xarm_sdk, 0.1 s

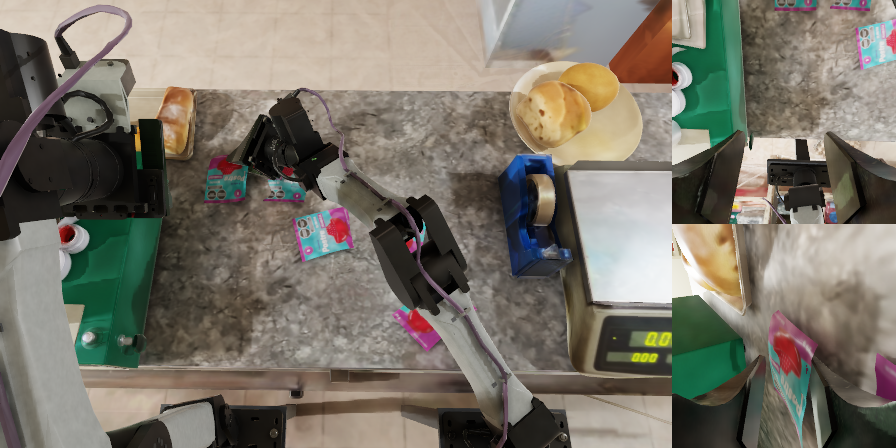R 499 245 27, 42 76 -50, -2 -54 -84, 35. L 276 282 331, 50 2 -86, 1 -100 -2, 65. Camera 60 40 800, 36 1 -93, 1 -100 -1
right.set_servo_cartesian([498.9, 244.5, 26.9, -120.6, -12.4, -21.9])
right.set_gripper_position(342)
left.set_servo_cartesian([275.5, 282.4, 330.8, -178.6, -30.3, 0.0])
left.set_gripper_position(637)

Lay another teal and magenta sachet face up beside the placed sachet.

right.set_servo_cartesian([501.8, 218.9, 41.9, -121.5, -12.8, -21.1])
right.set_gripper_position(347)
left.set_servo_cartesian([275.4, 282.4, 330.8, -178.6, -30.2, 0.0])
left.set_gripper_position(646)
